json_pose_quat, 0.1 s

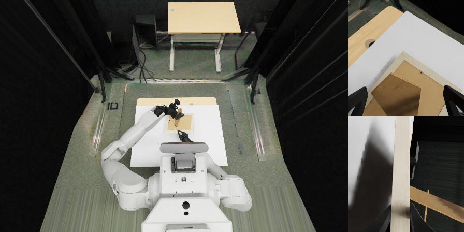R 456 -12 76, 80 56 -23, 19 14 97, 18. L 577 -19 221, 28 -73 -62, -84 -50 21, 88. Camera 6 40 1399, 41 -1 -91, -1 -100 0
{"right": {"position": [0.456, -0.012, 0.076], "rotation": [0.289, 0.359, 0.698, 0.548], "gripper": 0.018}, "left": {"position": [0.577, -0.019, 0.221], "rotation": [0.294, 0.805, -0.403, 0.321], "gripper": 0.088}}

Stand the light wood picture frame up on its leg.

{"right": {"position": [0.457, -0.009, 0.091], "rotation": [0.298, 0.351, 0.688, 0.561], "gripper": 0.000}, "left": {"position": [0.577, -0.017, 0.216], "rotation": [0.287, 0.810, -0.403, 0.313], "gripper": 0.090}}
